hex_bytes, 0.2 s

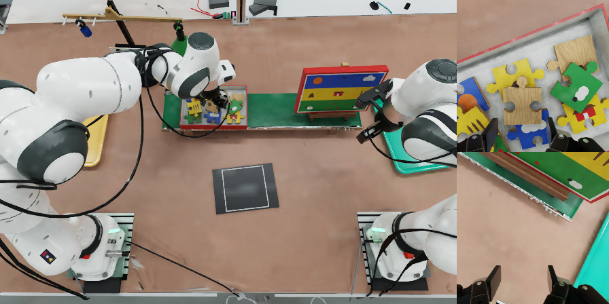R 431 832 335, 0 100 1, 87 0 50, 61. L -91 921 502, 0 100 0, 93 0 -38, 62. Camera 1042, -3 95 32, 100 3 0

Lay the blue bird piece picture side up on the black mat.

8008008008008008004F68028058428008008004F4
